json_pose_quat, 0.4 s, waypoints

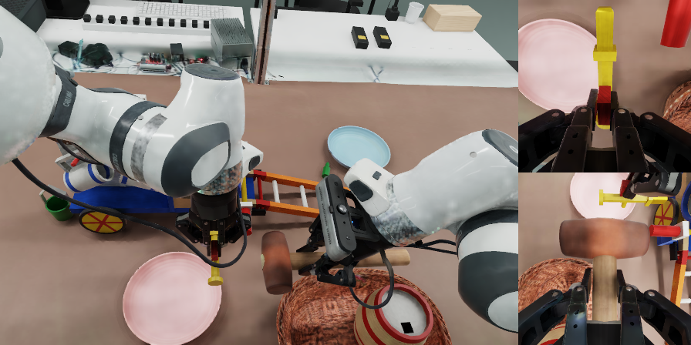R 160 19 202, 10 45 -89, 99 -1 11, 30. L 212 177 159, -16 0 -99, -1 -100 0, 12. Camera -107 182 745, 65 -14 -75, -9 -99 10
{"right": {"position": [0.160, 0.019, 0.202], "rotation": [0.128, -0.680, -0.693, -0.202], "gripper": 0.030}, "left": {"position": [0.212, 0.177, 0.159], "rotation": [0.001, 0.997, -0.004, -0.082], "gripper": 0.012}}

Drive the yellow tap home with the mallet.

{"right": {"position": [0.156, 0.032, 0.192], "rotation": [0.130, -0.679, -0.694, -0.203], "gripper": 0.000}, "left": {"position": [0.245, 0.172, 0.159], "rotation": [-0.003, 0.996, -0.010, -0.084], "gripper": 0.000}}
